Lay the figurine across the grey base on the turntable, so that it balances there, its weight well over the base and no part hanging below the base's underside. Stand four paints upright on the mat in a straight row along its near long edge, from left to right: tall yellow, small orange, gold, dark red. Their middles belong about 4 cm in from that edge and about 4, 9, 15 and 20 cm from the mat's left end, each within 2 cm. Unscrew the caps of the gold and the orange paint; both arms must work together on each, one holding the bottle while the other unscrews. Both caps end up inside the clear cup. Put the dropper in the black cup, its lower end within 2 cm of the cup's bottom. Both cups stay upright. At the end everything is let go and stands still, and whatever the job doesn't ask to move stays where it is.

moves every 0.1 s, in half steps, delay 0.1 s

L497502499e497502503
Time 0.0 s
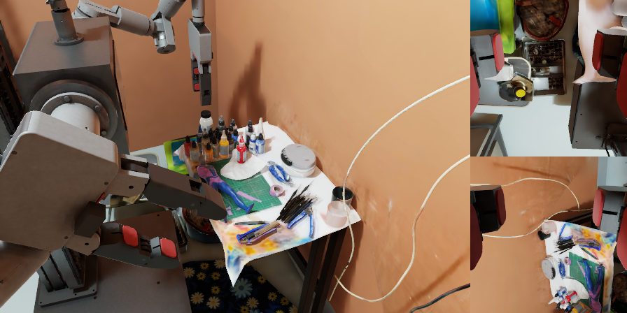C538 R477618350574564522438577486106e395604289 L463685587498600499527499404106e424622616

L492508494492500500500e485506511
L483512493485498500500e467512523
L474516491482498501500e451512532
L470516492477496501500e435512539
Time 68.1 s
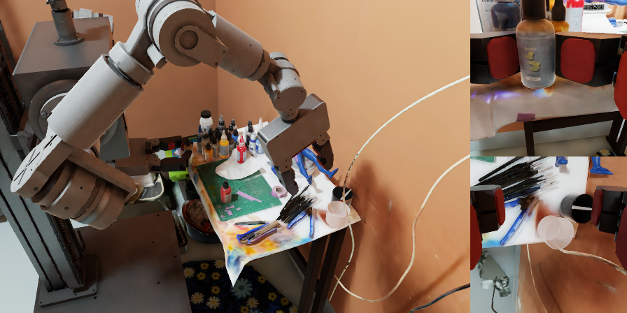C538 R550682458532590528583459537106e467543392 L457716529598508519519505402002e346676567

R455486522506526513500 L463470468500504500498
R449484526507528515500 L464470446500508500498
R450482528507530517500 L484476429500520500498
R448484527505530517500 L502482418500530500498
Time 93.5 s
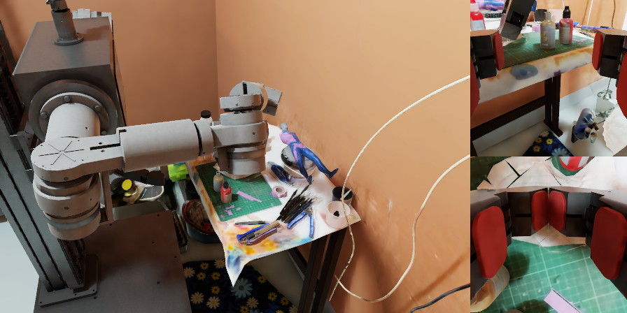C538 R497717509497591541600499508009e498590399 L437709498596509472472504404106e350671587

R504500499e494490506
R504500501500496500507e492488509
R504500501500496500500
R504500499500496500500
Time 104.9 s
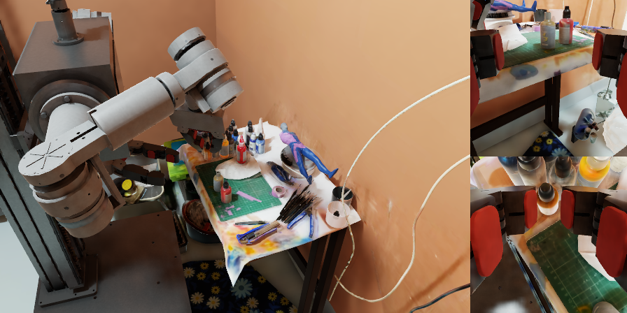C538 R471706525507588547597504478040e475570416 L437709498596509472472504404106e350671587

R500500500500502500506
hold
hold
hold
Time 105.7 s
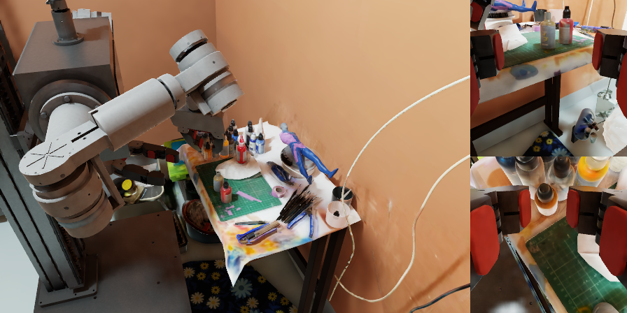C538 R472706525508588547597503477051e476571416 L437709498596509472472504404106e350671587

hold
hold
hold
R500500500500500500506
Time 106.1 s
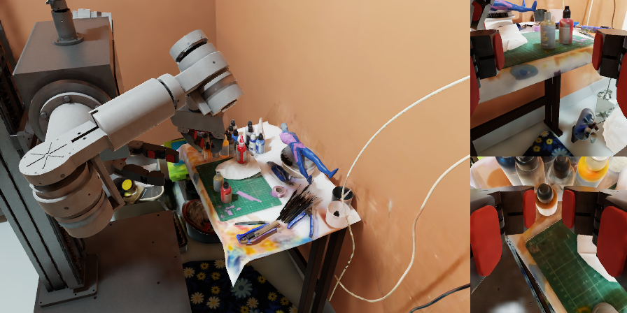C538 R472706525508588547597503477044e476571416 L437709498596509472472504404106e350671587

hold
hold
hold
hold
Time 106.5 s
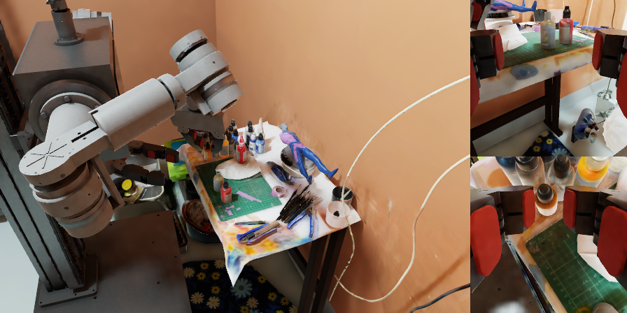C538 R472706525508588547597503477041e476571416 L437709498596509472472504404106e350671587

R500500500500500500507
R500500500500500500505
hold
hold
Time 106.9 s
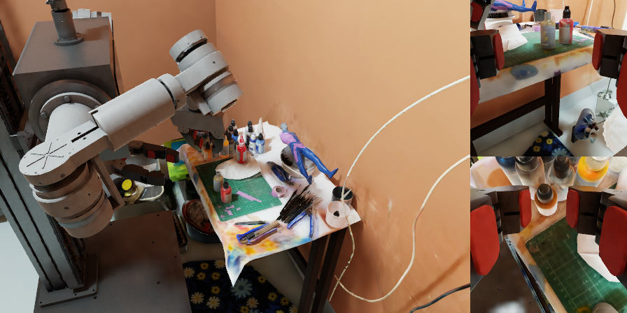C538 R472706525508588547597503477048e476571416 L437709498596509472472504404106e350671587

hold
R500500500500500500505
R500500500500500500506
hold
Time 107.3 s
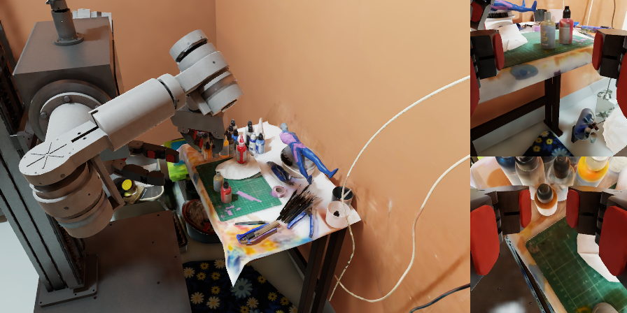C538 R472706525508588547597503477050e476571416 L437709498596509472472504404106e350671587

hold
hold
hold
R500500500500500500506
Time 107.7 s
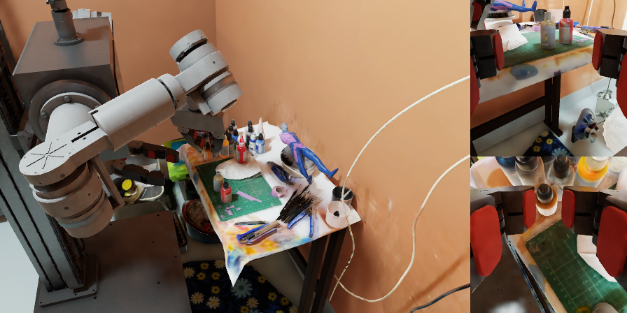C538 R472706525508588547597503477044e476571416 L437709498596509472472504404106e350671587

hold
hold
hold
hold
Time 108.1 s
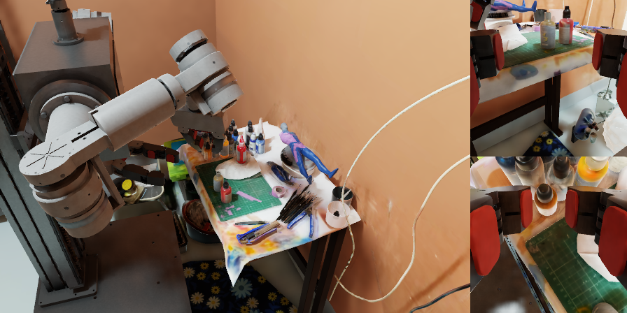C538 R472706525508588547597503477045e476571416 L437709498596509472472504404106e350671587

hold
R500500500500500500507
R500500500500500500505
hold
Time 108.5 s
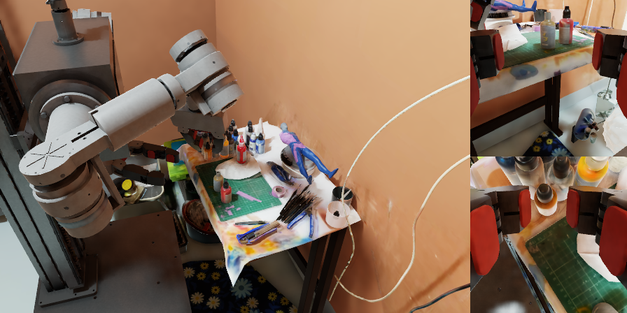C538 R472706525508588547597503477050e476571416 L437709498596509472472504404106e350671587

hold
hold
R500500500500500500505
R500500500500500500506
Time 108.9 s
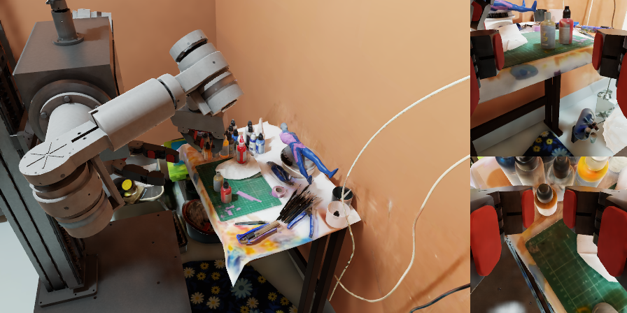C538 R472706525508588547597503477047e476571416 L437709498596509472472504404106e350671587

hold
hold
hold
R500500500500500500505
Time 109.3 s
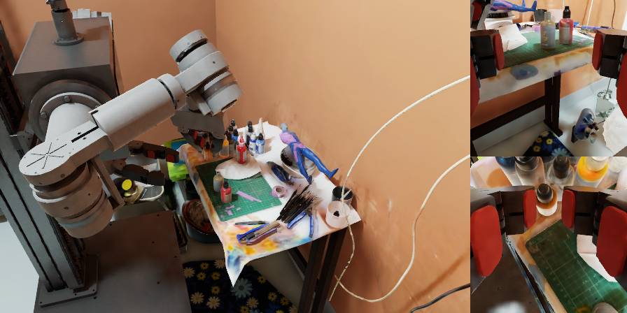C538 R472706525508588547597503477040e476571416 L437709498596509472472504404106e350671587

R500500500500500500506
hold
hold
hold
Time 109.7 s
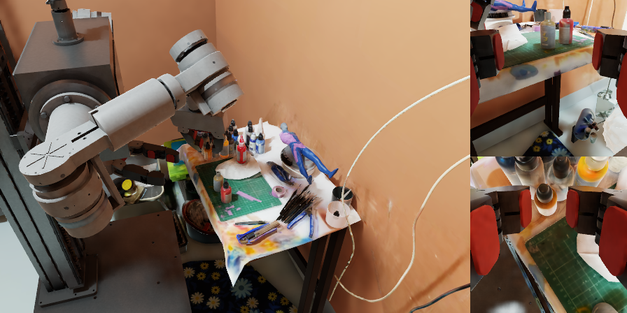C538 R472706525508588547597503477047e476571416 L437709498596509472472504404106e350671587

hold
R500500500500500500505
R500500500500500500506
hold
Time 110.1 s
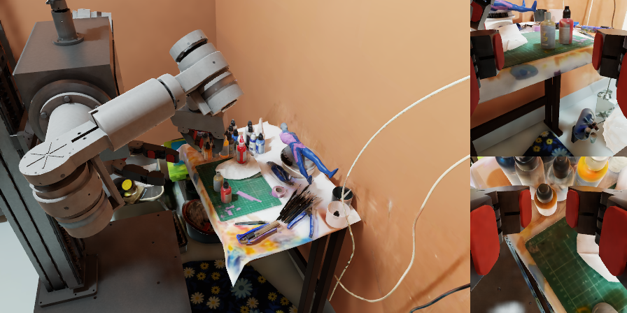C538 R472706525508588547597503477050e476571416 L437709498596509472472504404106e350671587

hold
hold
R500500500500500500505
R500500500500500500508
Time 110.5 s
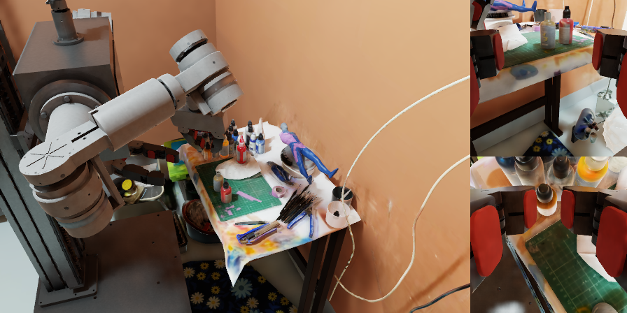C538 R472706525508588547597503477048e476571416 L437709498596509472472504404106e350671587

hold
R495508506500500500495
R492516509500500500495
R494522508
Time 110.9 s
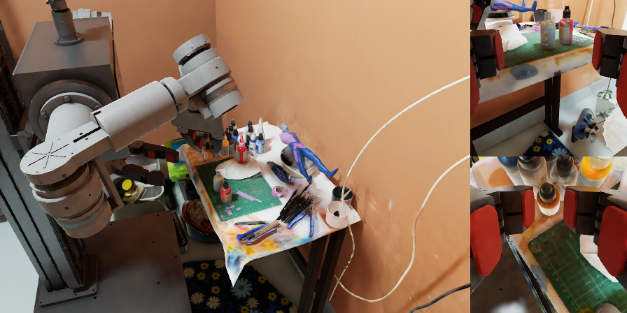C538 R471707526508588547597504477040e478574416 L437709498596509472472504404106e350671587

R501520510500498500505
R501512504500500500462
R500504500500500500460e508516500
R500500500499500498492e506512500
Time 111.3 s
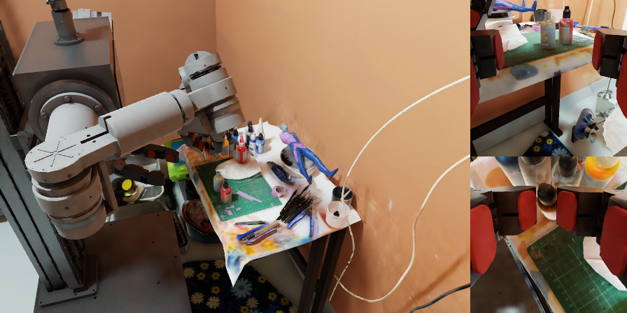C538 R471710528508588547597504477010e481581417 L437709498596509472472504404106e350671587

hold
hold
hold
R499482498
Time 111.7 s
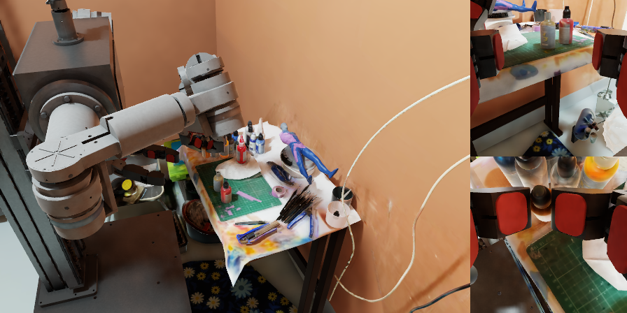C538 R471710528508588547597503476002e482581416 L437709498596509472472504404106e350671587

R500466494
R500460492
R500460492e490458488
R501478496e490470495
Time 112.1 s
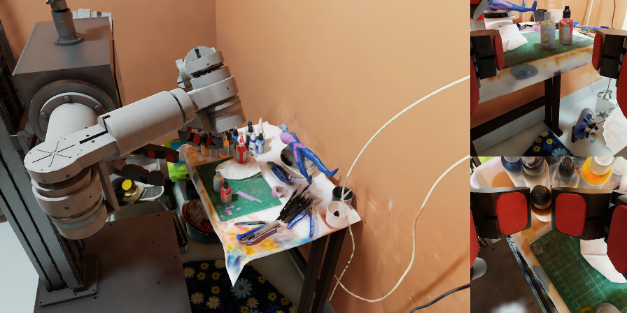C538 R470703526508588547597503477002e482578415 L437709498596509472472504404106e350671587

R500492500
hold
hold
hold
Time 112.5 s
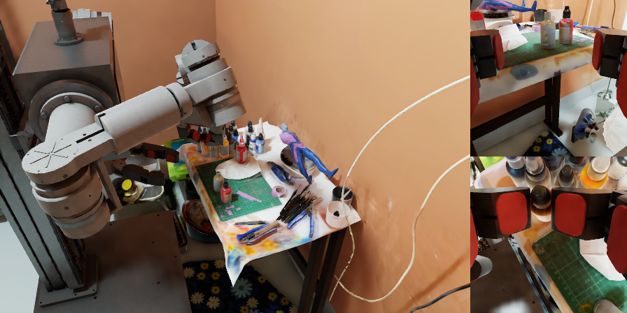C538 R470701526508588547597503477002e482574413 L437709498596509472472504404106e350671587

R509498474500498500498
R518496450500496500498
R524498449499484498498
R516500457499472498498
R510504464500468500498e541514450
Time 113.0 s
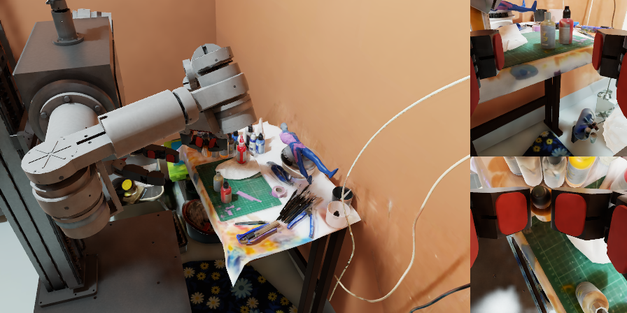C538 R474701517505588547599502486002e488574405 L437709498596509472472504404106e350671587

R508504470499468498498e531514459
R506504473499470498498
R504506474499470498498
R503510476500472500498e520520475
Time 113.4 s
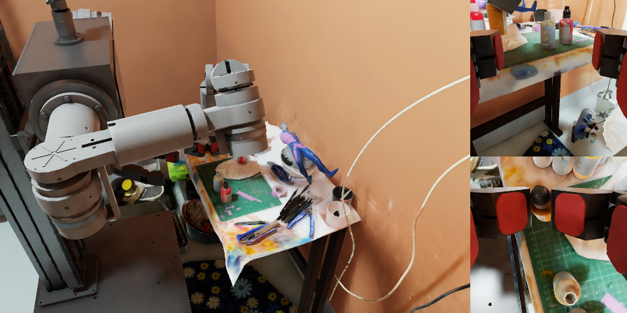C538 R474702510494588547599500512002e496579396 L437709498596509472472504404106e350671587

R504514480500474500498e510512484
R502516487500484500498
R501522491498492501498
R499524496
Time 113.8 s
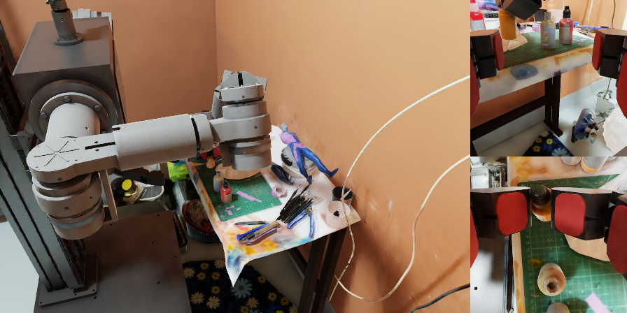C538 R476705507488588545596500527002e499583393 L437709498596509472472504404106e350671587

R497524499e493496511
R500512500502500499540e490484509
R500502500500500500540
R500498500500500500540
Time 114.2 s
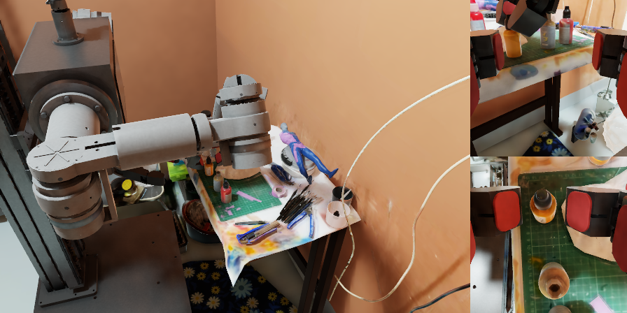C538 R475709506487589545596500528035e498583394 L437709498596509472472504404106e350671587

R499498498500500500519
R502496499499500498508
R501496497
R504476486500500500509
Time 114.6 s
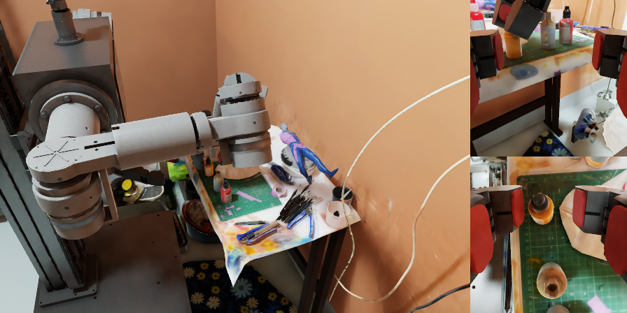C538 R476708507487588545596499528063e498581393 L437709498596509472472504404106e350671587

R506456477500500500510
R508454479499512503500e483438480
R505456484498524507500e472430490
R503464489496530508539
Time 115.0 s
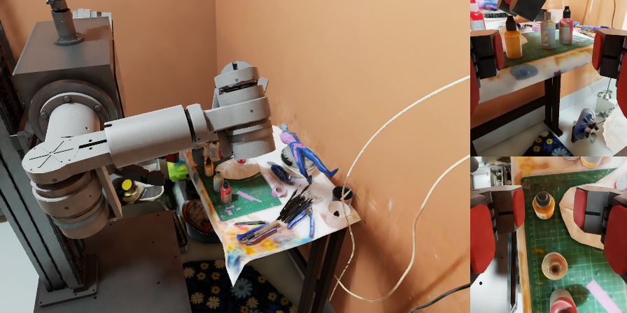C538 R476700503488589545597501522065e496573390 L437709498596509472472504404106e350671587

R500472492496534508540
R500478494498534507508
R499480496498532507500
R499480496496534508500
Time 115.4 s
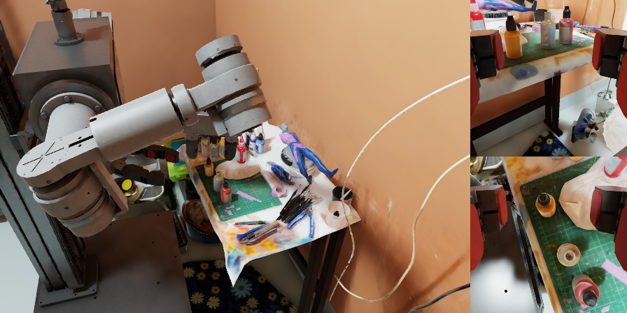C538 R476694501494589545600508497106e489562390 L437709498596509472472504404106e350671587

R497482497496534508500
R497484497496532508500
R497484497496532508500
R497484497496534508500e448462520
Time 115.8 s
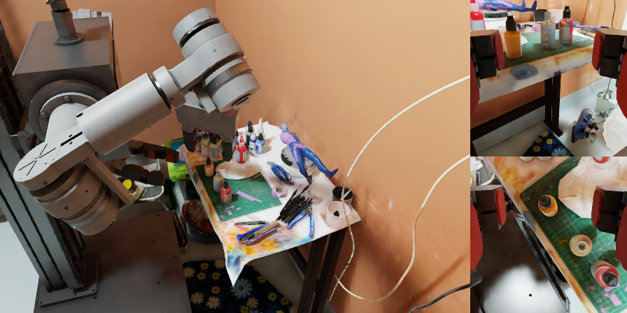C538 R476690500500590543595513472106e481554394 L437709498596509472472504404106e350671587

R497484499496534508500e446464521
R496484499496534508500
R495486497496534508500
R497486497496534508500 L517502516
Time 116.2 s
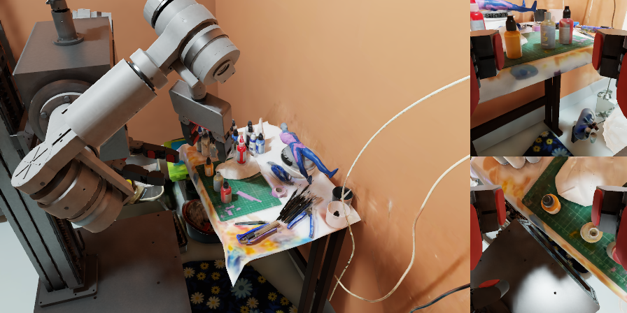C538 R475687500505592540584518448106e470547398 L437709498596509472472504404106e351671588

R497484497496532508500 L534502529500502500500
R495484497496532508500 L549502543
R495486497497534509500 L557502549500504500500
R497486497497534509500 L553502542
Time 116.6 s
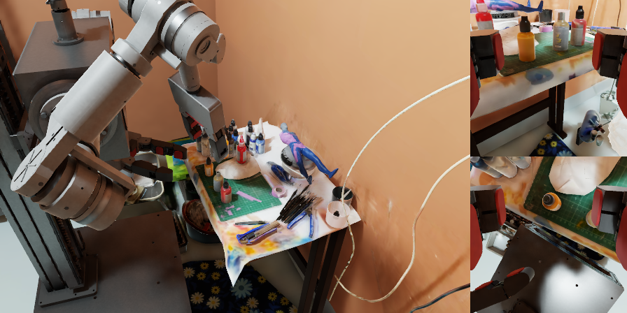C538 R474684499509593535564521426106e460543402 L447710507595508471470504405106e355668596

R497486497496534508500 L543502537502504499500
R495486497496534508500 L523500520
R494486495496532508500 L506500506
R496486495496530508500
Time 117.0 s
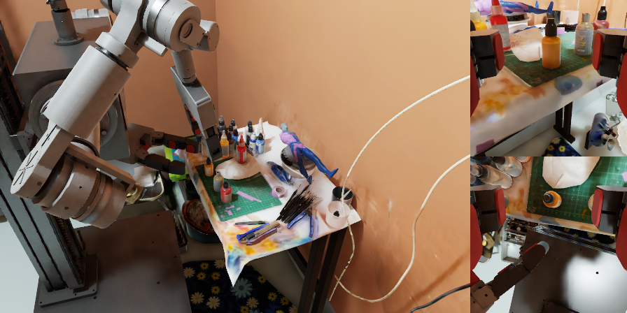C538 R474681498511595529542522412106e452542405 L454710513595508470469506405106e359665602

R497488497498528507500
R497494499499516503500
hold
hold
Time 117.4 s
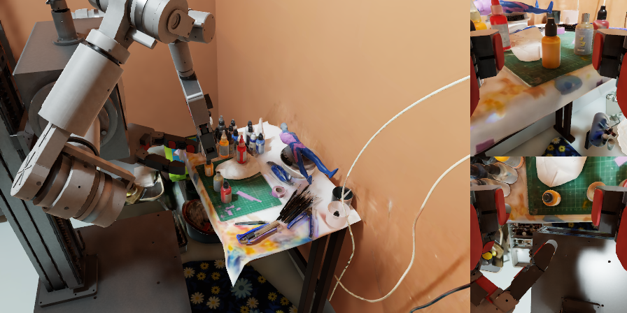C538 R473679498512596527530522407106e448541407 L454710513595508470469506405106e359665602

hold
hold
L522516491500500500460
L545532482500500500460
L550532480
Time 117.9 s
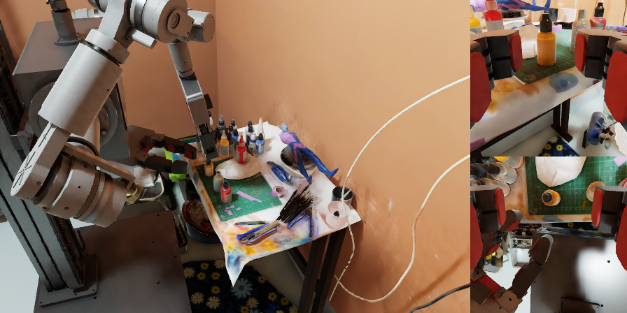C538 R473679498512596527530522407106e448541407 L456712510595509469468505405065e360666601

L549526483
L546518486500500500508
L542510487
L540506488
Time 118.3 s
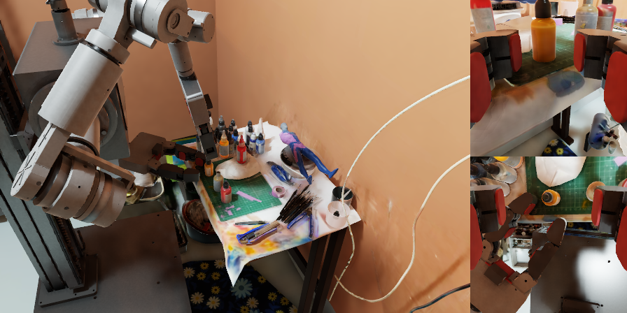C538 R473679498512596527530522407106e448541407 L466717507595509469469505405067e366670597

L538504488
L521502494500500500460
L506500498500500500460
L502500499500500500474
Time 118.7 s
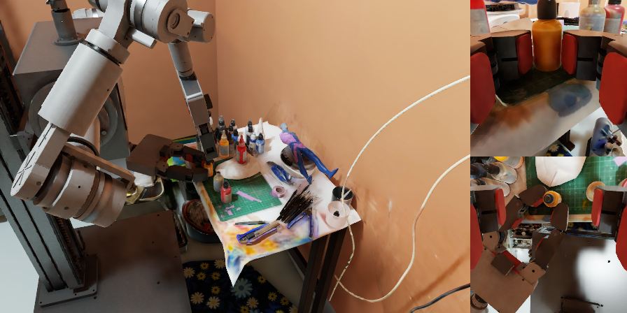C538 R473679498512596527530522407106e448541407 L472718505595508469469505405023e369671595

hold
hold
hold
L502484499
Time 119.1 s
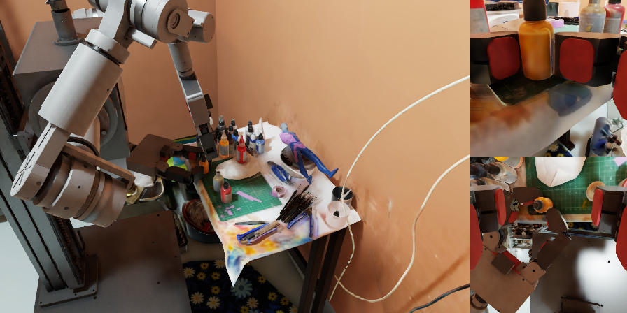C538 R473679498512596527530522407106e448541407 L472718505595508469469505405002e369671596

L504468499504500499498
L511466495513504494498
L519470492519508492498
L522466491524510490498e524484524
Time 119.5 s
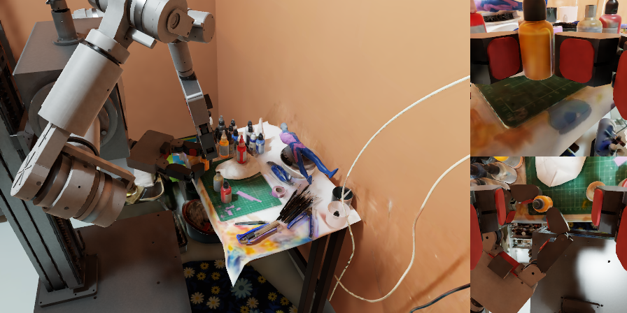C538 R473679498512596527530522407106e448541407 L473713504594508468467512406002e370669598

L526464490527510487498
L524468490522508489498
L519476492519508492498
L509488495511504496498
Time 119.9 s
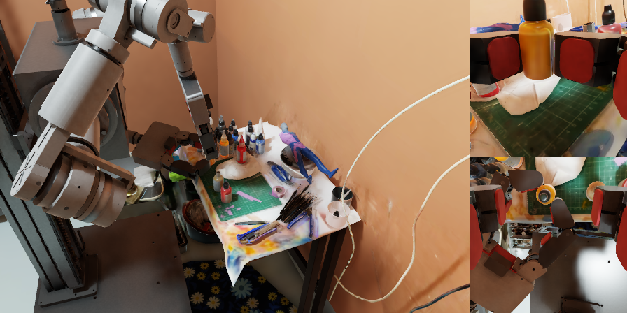C538 R473679498512596527530522407106e448541407 L478705501592507462462532414002e374666603

L504496499
hold
hold
hold
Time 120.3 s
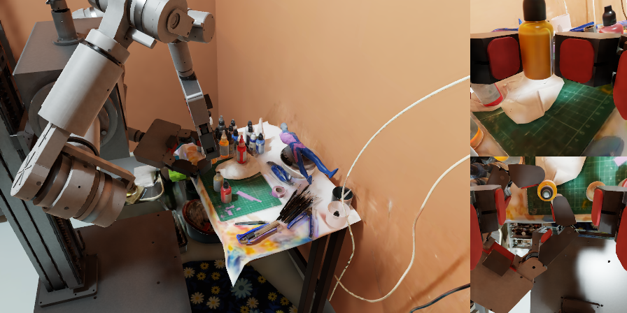C538 R473679498512596527530522407106e448542408 L480704502592507462462535414002e375665604

R504518507500500500460
R509536514500500500460
R507540515500500500477
R505538515500500500482
R506536513500498500514
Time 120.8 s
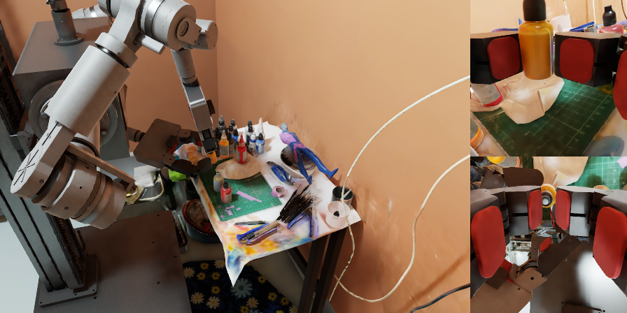C538 R475686500513596526529522407037e452546411 L480704502592507462462535414002e375665604

R505532509
R502530508
R502530508
R504518505498500501461
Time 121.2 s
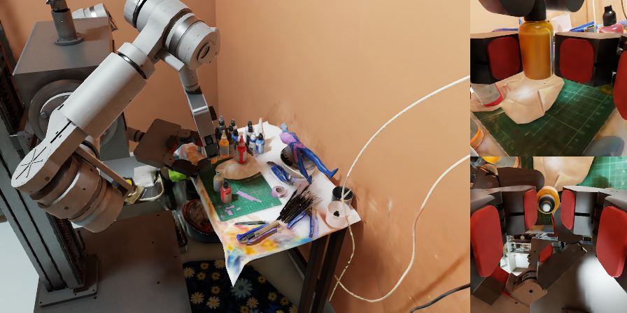C538 R476693502513596527530522407037e460551412 L480704502592507462462535414002e375665604

R503506501498500501464
R500504500500500500487
R499504503
R501506502 L501504502
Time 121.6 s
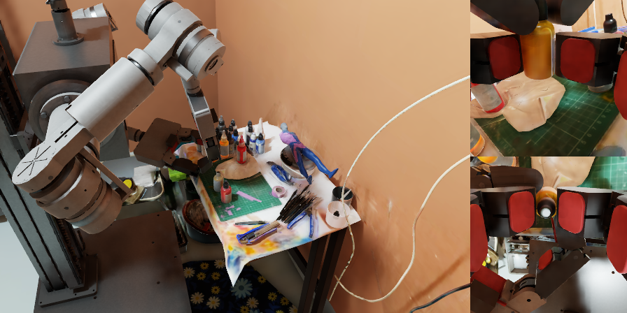C538 R477695503513596526530521407003e464555413 L480702501592506462463535414002e375666604

R501506502 L501504502
R499506503
R501506502
R500502500499484496498
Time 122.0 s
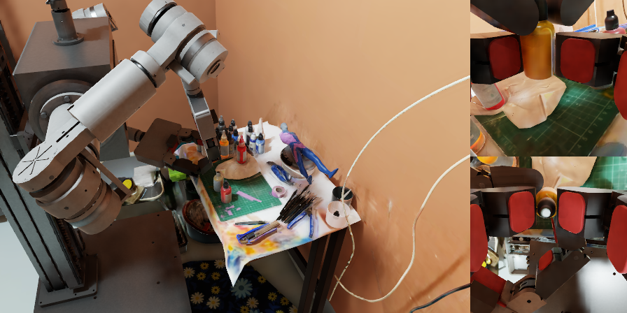C538 R477696503513596526530521407003e465556413 L480703502592506462463534414002e375666604

R497500499496470493498
R498500501493442483498
R500500500489418478498
R500500500488406474498
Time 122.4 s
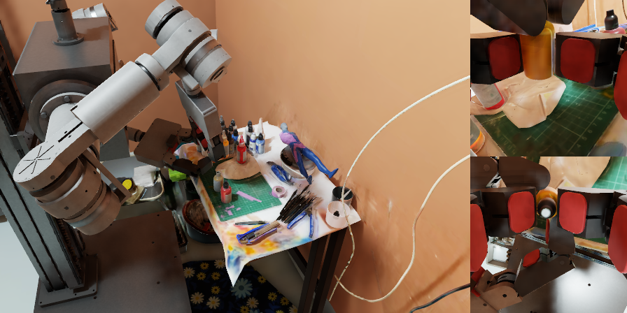C538 R477696503513596526561514422003e468557413 L480703502592506462462534414002e375666604

R497500499487400473498
R500500500487396471498
R500500500485396471498e507508502
R500500500485396471498e501504502
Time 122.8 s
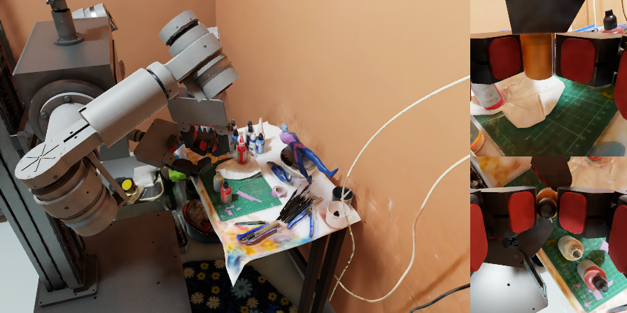C538 R476696504513595527599490487003e473561412 L480703501592507462462534414002e375666604

R497500499487396473498
R500500500487396471498
R500500500487398471498e501504502
R501500497485396471498e496498501
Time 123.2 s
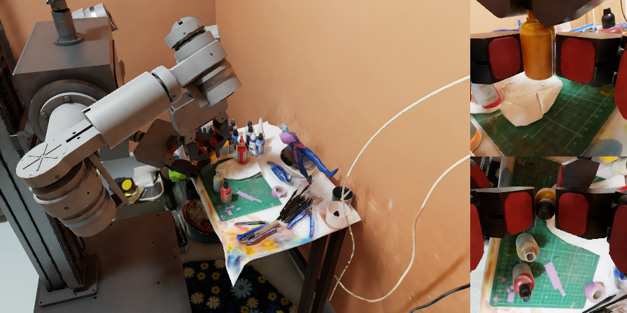C538 R475696504513595527574473562003e475563412 L480704501592507462462534414002e375666604

R500500500485396471498
R500500500487402473498
R500500500488404474498
R502500499489418478498e492492500
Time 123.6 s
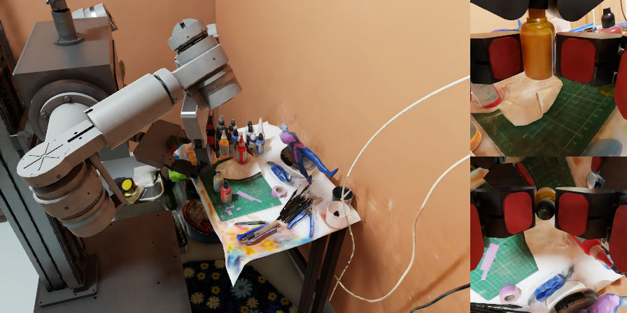C538 R474696504512595527502472596003e476564412 L480704501592507462462534414002e375666604

R501500497490432480498e482482503
R502496499495466489498
R499494498499492498498
R499486496
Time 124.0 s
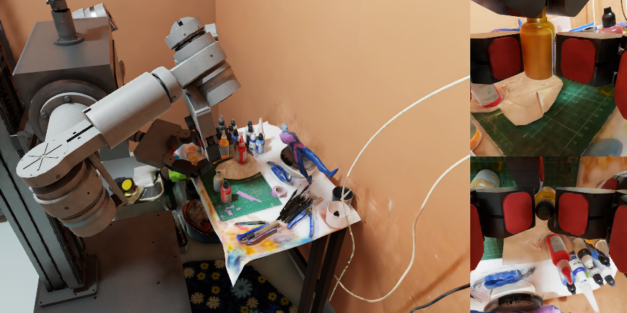C538 R474696503512596527462479590003e475563412 L480704501592507462462534414002e375666604

R498480494
R498472492e482470489
R497468490e477464488
R496468493
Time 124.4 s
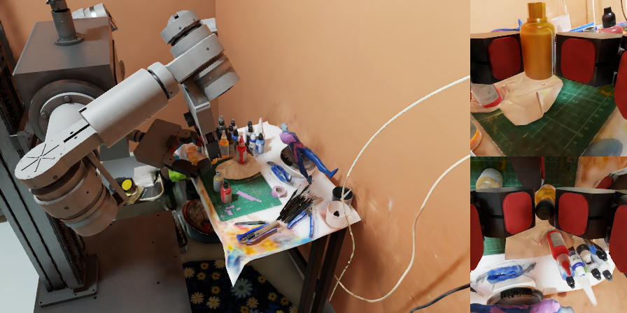C538 R474691502512595527462479590003e474559410 L480704501592507462462534414002e375666604

R498472492
R499484496
hold
hold
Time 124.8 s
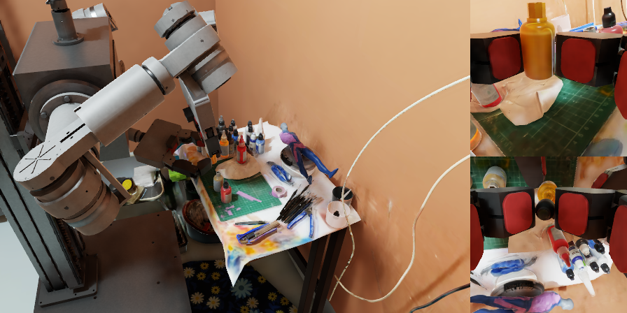C538 R474686501513595527462479590003e472556408 L480704501592507462462534414002e375666604

hold
R511480480
R519458461500502500498
R545464455503518501498
R567478454505532503498e495462451
